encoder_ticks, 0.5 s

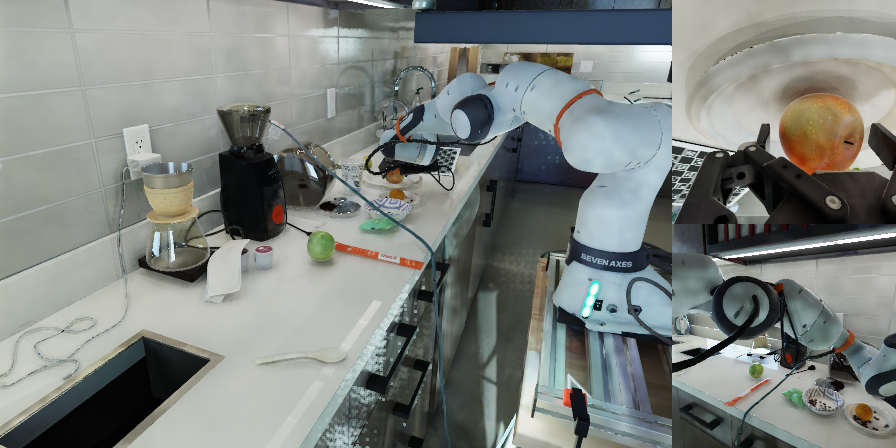R joints -37 75 -14 -53 33 166 -20, 635 -668 31, 45 -46 -76, 72 70 0, 88. Camera 113 935 491, 40 -84 -36, -90 -43 0
1623,2896,1887,1448,2423,3933,1824,88

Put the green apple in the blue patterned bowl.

1754,2652,1778,1177,2376,3753,1953,88
